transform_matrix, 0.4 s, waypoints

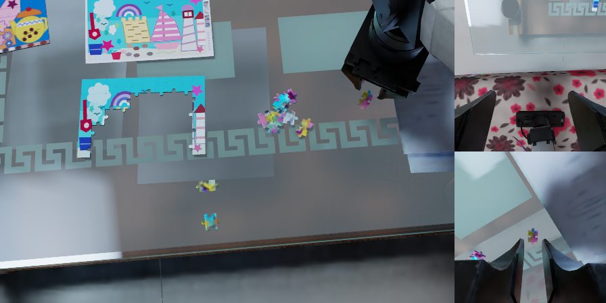R 456 -197 32, 25 -13 -96, -53 -85 -2, 22. L 277 340 294, 50 -1 -87, -1 -100 1, 87. Camera 155 -28 704, 32 1 -95, -7 -100 -3
right matrix: 0.814 -0.526 0.246 0.456 -0.510 -0.850 -0.128 -0.197 0.277 -0.021 -0.961 0.032; gripper: 0.022
left matrix: 0.868 -0.006 0.497 0.277 -0.001 -1.000 -0.010 0.340 0.497 0.008 -0.868 0.294; gripper: 0.087

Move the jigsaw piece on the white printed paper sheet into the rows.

right matrix: 0.822 -0.531 0.207 0.452 -0.513 -0.847 -0.137 -0.195 0.248 0.006 -0.969 0.014; gripper: 0.021
left matrix: 0.868 -0.006 0.497 0.276 -0.001 -1.000 -0.010 0.340 0.497 0.008 -0.868 0.294
